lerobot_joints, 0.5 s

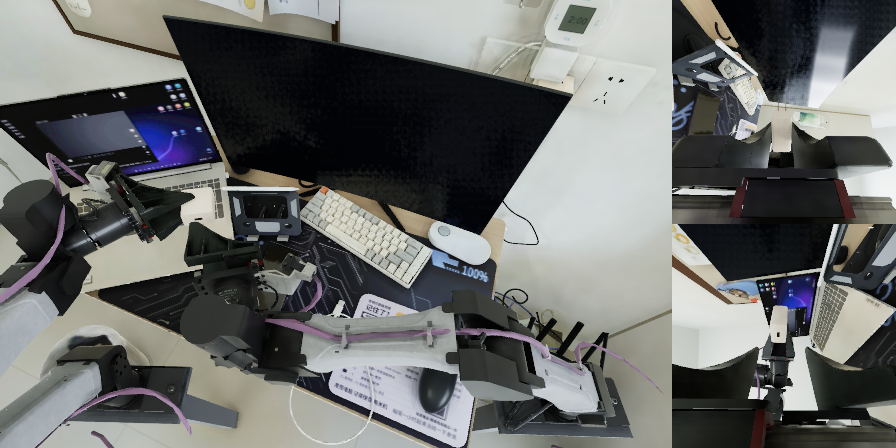R joints 87 139 115 18 71 100, 187 217 236, 97 26 -3, -5 7 -100, 74. L joints 3 49 27 10 49 -82, 260 264 241, 69 -71 -13, 9 -9 99, 29. Camera -86 -6 717, 54 3 -84, 3 -100 -2
{"right_j1.pos": 86.7, "right_j2.pos": 138.5, "right_j3.pos": 115.0, "right_j4.pos": 17.5, "right_j5.pos": 71.5, "right_j6.pos": 100.1, "right_grip.pos": 85, "left_j1.pos": 3.3, "left_j2.pos": 48.8, "left_j3.pos": 27.1, "left_j4.pos": 10.5, "left_j5.pos": 48.7, "left_j6.pos": -81.7, "left_grip.pos": 33}

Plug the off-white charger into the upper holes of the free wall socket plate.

{"right_j1.pos": 86.6, "right_j2.pos": 139.2, "right_j3.pos": 116.3, "right_j4.pos": 18.0, "right_j5.pos": 72.0, "right_j6.pos": 99.0, "right_grip.pos": 84, "left_j1.pos": 3.3, "left_j2.pos": 47.6, "left_j3.pos": 27.7, "left_j4.pos": 9.8, "left_j5.pos": 48.0, "left_j6.pos": -81.2, "left_grip.pos": 0}
